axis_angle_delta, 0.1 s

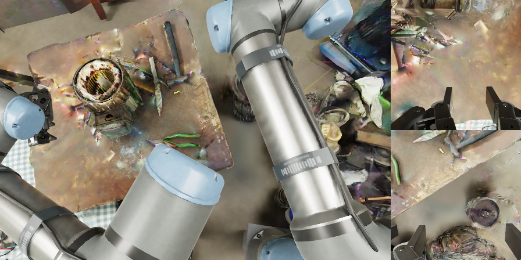R 549 -28 362, 7 25 -97, 99 -12 4, 87. L 258 512 230, 0 -1 -100, -92 -40 0, 41. Camera 81 -15 975, 29 12 -95, 14 -99 -8

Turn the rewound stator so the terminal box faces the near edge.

right position: 0.0 0.0 0.0; gripper: 8.8
left position: -1.6 1.8 1.7; rotation: 0.92 0.40 0.02 0.2; gripper: 8.2
